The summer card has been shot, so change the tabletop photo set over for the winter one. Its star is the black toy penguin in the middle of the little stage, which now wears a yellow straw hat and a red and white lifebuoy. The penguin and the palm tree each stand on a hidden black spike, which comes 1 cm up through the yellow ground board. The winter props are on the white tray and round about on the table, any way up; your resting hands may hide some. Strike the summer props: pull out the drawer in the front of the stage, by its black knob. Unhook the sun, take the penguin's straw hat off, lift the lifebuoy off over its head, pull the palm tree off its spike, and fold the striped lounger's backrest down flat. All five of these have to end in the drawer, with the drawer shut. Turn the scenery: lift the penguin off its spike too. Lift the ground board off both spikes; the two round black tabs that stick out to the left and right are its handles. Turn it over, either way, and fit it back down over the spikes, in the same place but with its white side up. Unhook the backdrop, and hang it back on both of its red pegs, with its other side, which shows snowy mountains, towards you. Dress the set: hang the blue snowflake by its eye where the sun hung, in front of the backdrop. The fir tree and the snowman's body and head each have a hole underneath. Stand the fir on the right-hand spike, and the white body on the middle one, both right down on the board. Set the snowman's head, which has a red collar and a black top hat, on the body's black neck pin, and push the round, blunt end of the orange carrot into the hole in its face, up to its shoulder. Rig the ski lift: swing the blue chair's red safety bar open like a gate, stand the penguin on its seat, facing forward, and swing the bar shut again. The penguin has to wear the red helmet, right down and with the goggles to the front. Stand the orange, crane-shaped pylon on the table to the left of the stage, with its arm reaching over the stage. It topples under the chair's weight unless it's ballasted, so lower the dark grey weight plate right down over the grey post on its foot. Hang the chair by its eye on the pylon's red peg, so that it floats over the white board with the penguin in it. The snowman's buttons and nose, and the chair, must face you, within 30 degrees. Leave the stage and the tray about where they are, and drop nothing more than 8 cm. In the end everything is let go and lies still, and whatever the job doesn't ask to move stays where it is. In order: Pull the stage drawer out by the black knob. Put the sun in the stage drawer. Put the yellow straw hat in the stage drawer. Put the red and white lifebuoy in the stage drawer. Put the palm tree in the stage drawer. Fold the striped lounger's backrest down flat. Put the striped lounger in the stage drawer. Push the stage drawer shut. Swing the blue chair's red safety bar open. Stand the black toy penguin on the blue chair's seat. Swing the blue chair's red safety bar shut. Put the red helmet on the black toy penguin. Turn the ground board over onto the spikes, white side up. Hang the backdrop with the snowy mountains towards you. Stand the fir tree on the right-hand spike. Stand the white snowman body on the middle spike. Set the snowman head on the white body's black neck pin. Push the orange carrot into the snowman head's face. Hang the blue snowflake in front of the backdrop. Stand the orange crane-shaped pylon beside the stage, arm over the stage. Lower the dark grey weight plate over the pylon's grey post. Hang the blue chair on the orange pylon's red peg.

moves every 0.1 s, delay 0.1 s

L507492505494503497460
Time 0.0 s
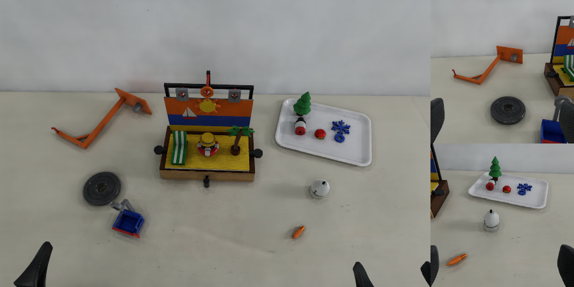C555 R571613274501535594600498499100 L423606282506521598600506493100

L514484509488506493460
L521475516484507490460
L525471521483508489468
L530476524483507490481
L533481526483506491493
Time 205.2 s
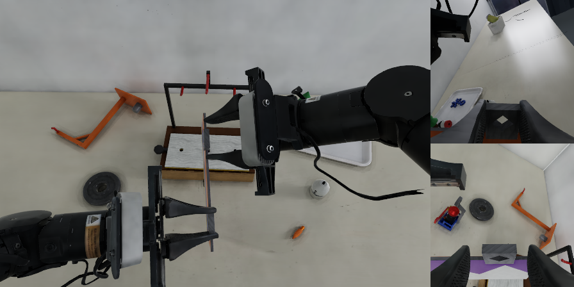C555 R499579311418553523495454588048 L502593285597519516505546412028

R499506503
R500505502
R501505502
R501504502
R502504502500501499460
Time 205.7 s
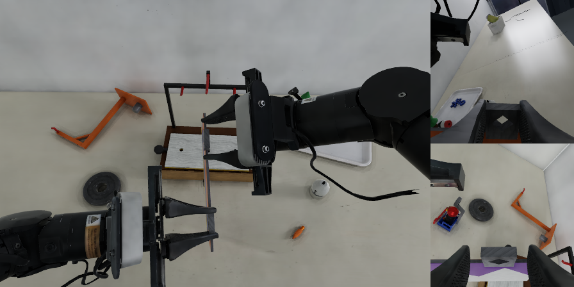C555 R498579311418553523495453588048 L502593285597519516505546412028

R501503502500501499460
R501502501500500500468
R501502501500500500473
R501502501500500500473
R501502501500500500473
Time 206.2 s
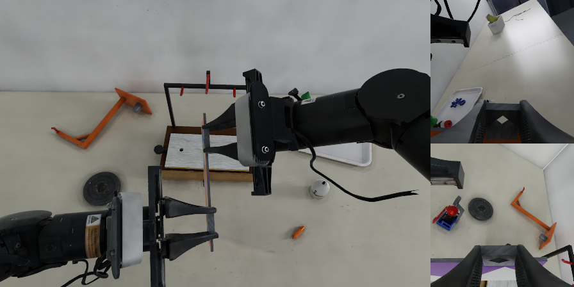C555 R498580312418553523495453588028 L502593285597519516505546412028

hold
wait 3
L500499500500500499516
L500499500500500499516
L500499500501500499513
R500496500
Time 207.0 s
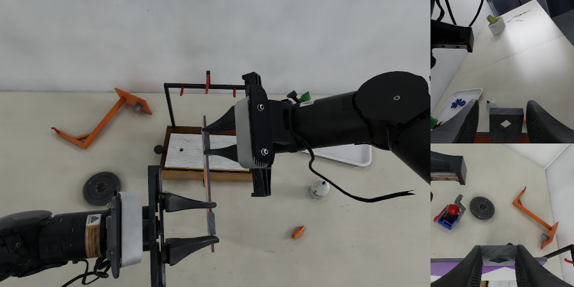C555 R498581312418553523494454588028 L502593285597518516506546411042

R500494499
R500495499 L500502499
R500495500 L500502499
R500495500 L500502500
R500495500 L499502500
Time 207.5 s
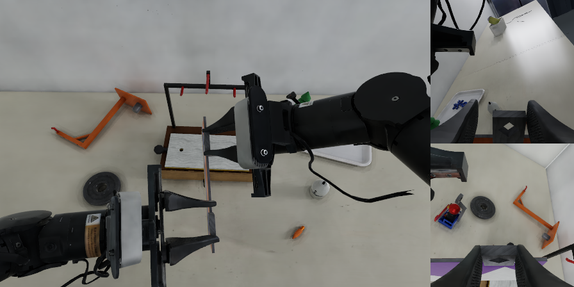C555 R498582312418553522495454589028 L502592285597518516506547412042

R500495500 L489501497
R500496500 L479499495499500501500
R500497499 L470498493498499501500
L467498492497499501500
R502495507498507501490 L465501498495494500500
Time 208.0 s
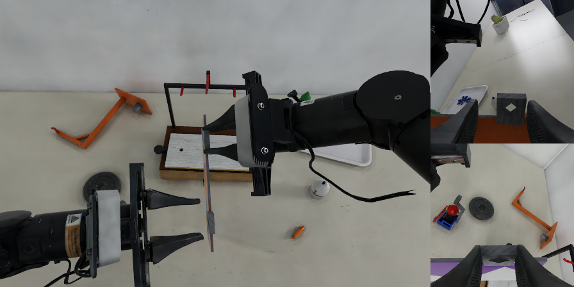C555 R498581312418553523495454588028 L495591286597518518508547412042

R504490514496515503490 L464504504492489499500
R505487520494521504490 L463506510490484498500
R505486522494523505490 L462506513490481497500
R505488522494523505490 L462507515490480496500
R505489522494523505490 L461507516489479496500
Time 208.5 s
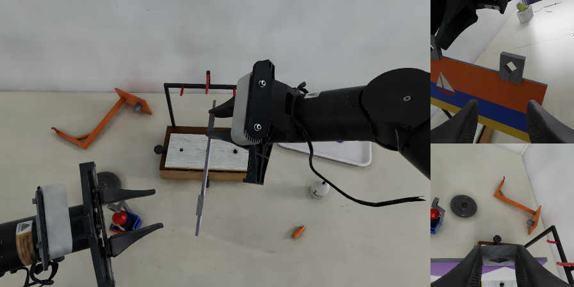C555 R500577317422552536514459590028 L481592290593518533524540411042

R505491523494523505490 L461506518489478495500
R506492523494523506490 L460507518489478495500
R506495523494523506490 L459508519489477496500
R507496523495523505490 L459509520488477496500
R507499523495523505490 L458509520488477496500
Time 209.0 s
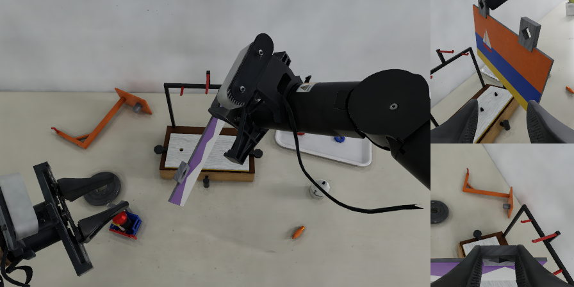C555 R503574325433551554544469584028 L465593298581518556551526418042

R507502524495524505490 L458509520488477496500
R506507524495523505490 L458510519489477496500
R505511524495522505490 L457510519489477496500
R505515524495521504490 L457509519489476496500
R504515523496520505490 L456508519489476495500
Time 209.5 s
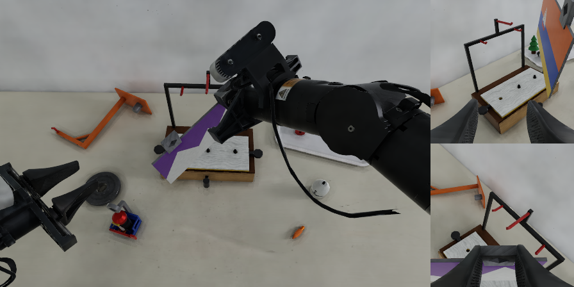C555 R506576334452553570573480565028 L448596307559525577577511437042

R504517523496520505490 L456505520490476496500
R503518522497520505490 L455504521490476496500
R503522522496521505490 L468502515493483497500
R503525522496521505490 L481502508496490498500
R505530522495521504490 L491502504498495499500
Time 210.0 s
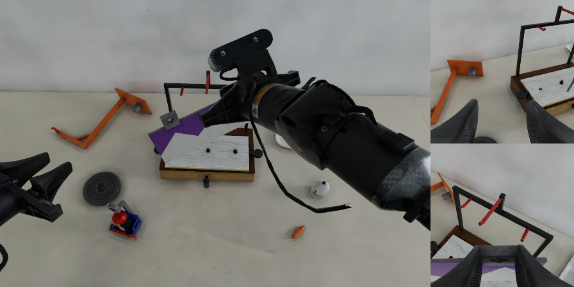C555 R510584342472556578591489541028 L433598314538532587592501460042

R505533522494522504490 L495501503
R505533521495521504490 L495502502
R505531518495518503490 L495502502
R504526515496515502490 L496501502
R502517509498509500490 L498500501
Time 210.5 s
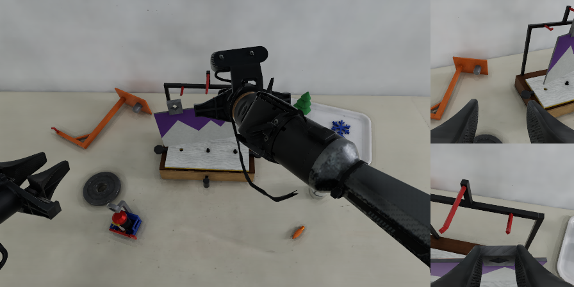C555 R512596350491560579599498512028 L432599315535533587593500463042

R501514507499507500490
R501513506499506500490
R501513507499506499490
R502513506498505499490
R501512506498505499490
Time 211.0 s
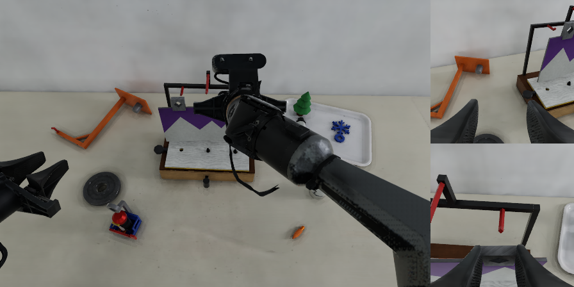C555 R513601353498562578600501501028 L431599315535534588593499463042

R501512505499504499490
R501512505499505499490
R501512504499504499490
R501509503499503498490
R501506502
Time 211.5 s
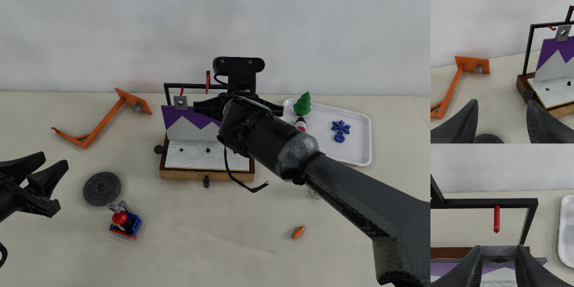C555 R514604354503564577600502495028 L431599315535534588593499463042

R500503502
R500503501
R500504501
R500504500
R500502500
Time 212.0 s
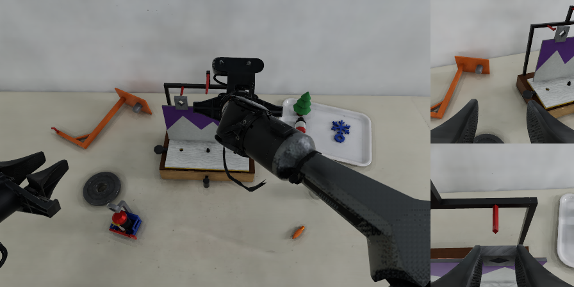C555 R514605355504564577600501494028 L431599315535534588593499463042

hold
hold
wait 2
R499498502
R498496503501499501490
R498496505
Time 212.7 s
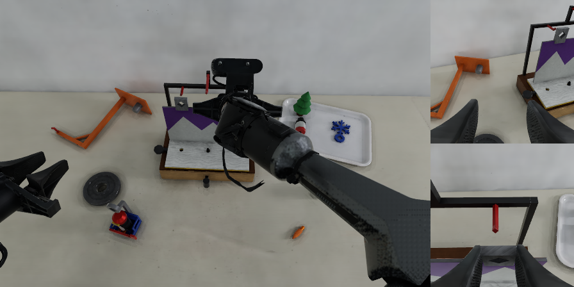C555 R514605355505564577600500494028 L431599315535534588593499463042

R498496506
R498497508
R498498509
R500500507
R502501505
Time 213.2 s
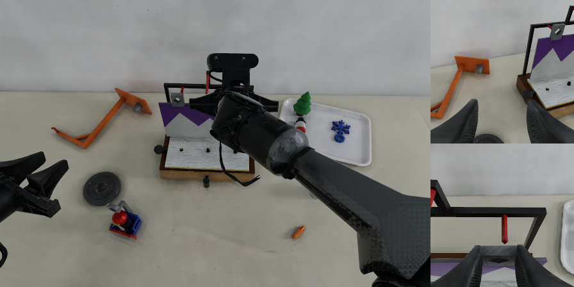C555 R512604357503563578600500496028 L431599315535534588593499463042

R504501503
R504501502
R504500502
R504500502
R503500501
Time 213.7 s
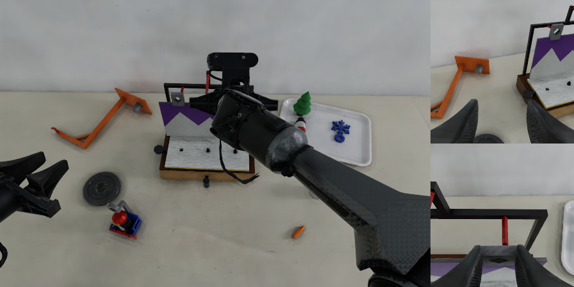C555 R512604358503563578600500496028 L431599315535534588593499463042

hold
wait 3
R500499502
R501499504
R501499507
R500501509
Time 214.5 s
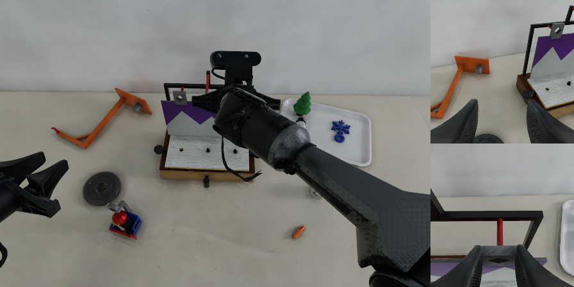C555 R513604358504563577600501495028 L431599315535534588593499463042

R499502507
R499503506
R499502507
R498501507
R498502507
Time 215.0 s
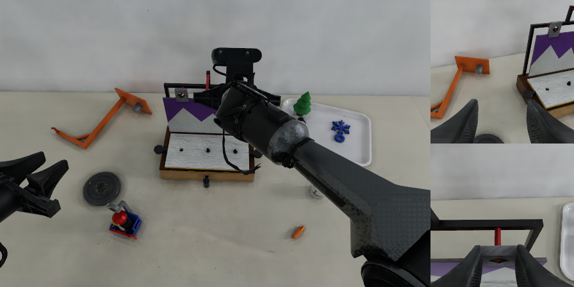C555 R514605361504564577600501494028 L431599315535534588593500463042

R498503508
R499503506
R499504504
R499505503
R498504502
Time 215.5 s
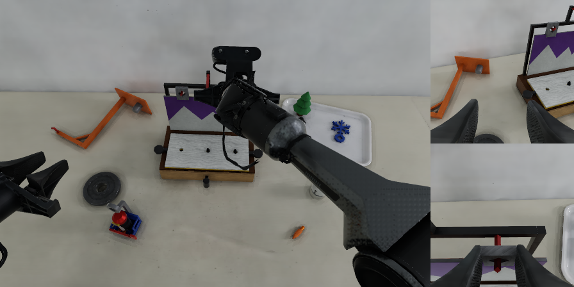C555 R514605363504564577600501494028 L431599315535534588593500463042

R498503502
R499502501
hold
hold
hold
hold
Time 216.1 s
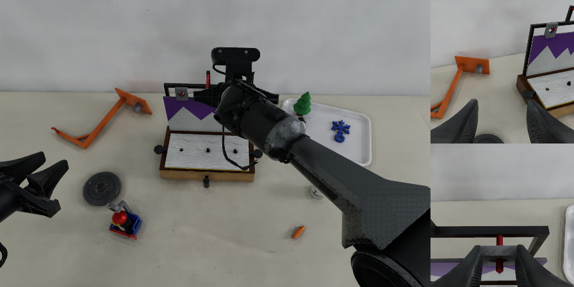C555 R514606364503564577600501495028 L431599315535534588593500463042

hold
hold
R500502500
hold
hold
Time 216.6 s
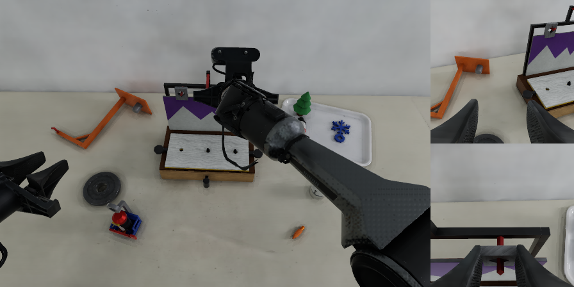C555 R514606364503563577600501495028 L431599315535534588593500463042

hold
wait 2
R500500500501500500516
R500500500501500500516
R500500500500500500513
hold
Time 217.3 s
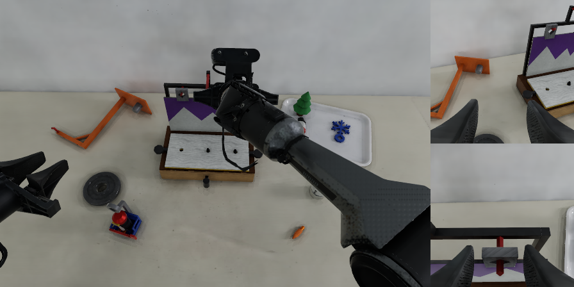C555 R514607364503563578600501495042 L431599315535534588593500463042

hold
hold
R500493491
R500487483
R504483477
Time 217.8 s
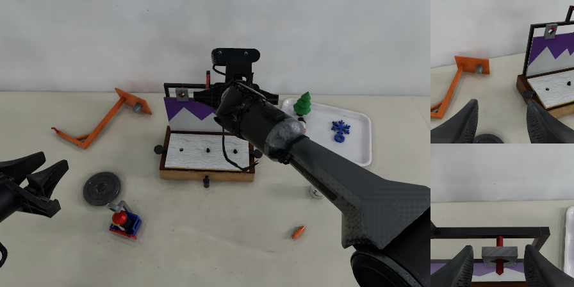C555 R514606363503563578600501495043 L431599315535534588593500463042

R507483475
R519492478499501500520
R531500482499501500520
R528503488499500500510
R533505495
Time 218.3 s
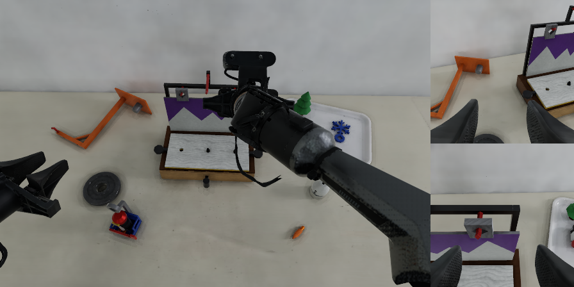C555 R519602355503564577600501495062 L431599315535534588593500463042

R537506497500499500500
R539508497499499500500
R539510503
R537513509498499500500
R534514511
